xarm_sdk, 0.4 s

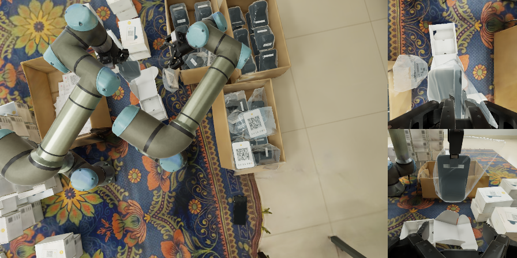R 481 -304 362, -1 81 -59, 100 0 -1, 87. L 478 -117 402, -2 2 -100, -2 100 2, 12. Camera 68 -365 1240, 7 -1 -100, -21 -98 0
right.set_servo_cartesian([480.9, -303.9, 362.3, -179.2, -54.0, 89.5])
right.set_gripper_position(845)
left.set_servo_cartesian([478.3, -116.7, 402.1, 179.0, -1.1, -178.9])
left.set_gripper_position(118)

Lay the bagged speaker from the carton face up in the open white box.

right.set_servo_cartesian([480.9, -303.9, 362.3, -179.2, -54.1, 89.5])
right.set_gripper_position(850)
left.set_servo_cartesian([441.7, -123.5, 325.2, 170.0, -16.6, -158.6])
left.set_gripper_position(0)
